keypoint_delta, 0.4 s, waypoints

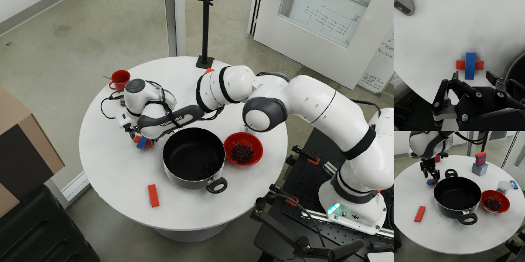R -213 1200 777, -5 100 0, 94 5 -33, 82. Camera 1243, 1 82 57, 100 -1 0

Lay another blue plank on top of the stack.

R497513501504500506495500507
